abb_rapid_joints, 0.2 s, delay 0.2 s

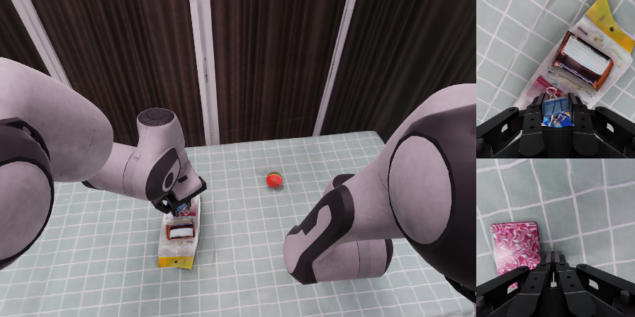R joints -2 7 1 -166 -2 173 53, 340 -251 18, 0 0 -100, -99 11 0, 1. L joints -12 16 -4 -136 3 152 80, 489 104 69, 1 0 -100, -59 81 -1, 28. Camera 9 -36 809, 66 -2 -75, -4 -100 -1
T_ROB_R: MoveAbsJ [-2.1,7.2,1.4,-165.5,-2.2,172.5,52.6], vmax, fine, tool0;
T_ROB_R: g_MoveTo 1.3;
T_ROB_L: MoveAbsJ [-11.9,16.0,-4.4,-135.9,2.8,152.2,80.2], vmax, fine, tool0;
T_ROB_L: g_MoveTo 27.9;

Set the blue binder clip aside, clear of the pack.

T_ROB_R: MoveAbsJ [-2.8,1.8,2.1,-166.2,-1.0,167.8,51.6], vmax, fine, tool0;
T_ROB_R: g_MoveTo 0.0;
T_ROB_L: MoveAbsJ [-9.8,5.0,-4.3,-141.9,0.5,146.9,77.2], vmax, fine, tool0;
T_ROB_L: g_MoveTo 0.0;
